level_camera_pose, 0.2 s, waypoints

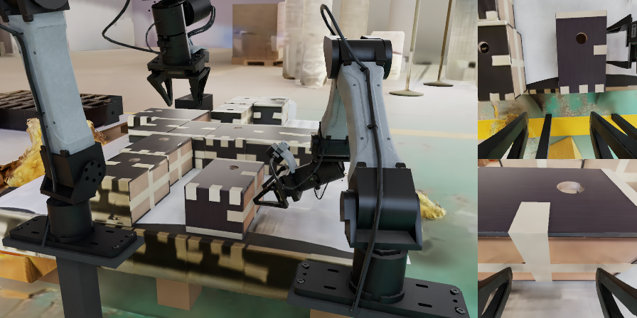R 61 369 910, -86 44 25, 27 0 96, 90. L -114 136 847, 9 95 28, 95 0 -31, 64. Camera 430, 0 30 95, 100 0 0
R515592478414544525527500596090 L471534462509595528595500469064

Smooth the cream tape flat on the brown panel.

R502594479412543519522500598090 L471534462509595528595500469065
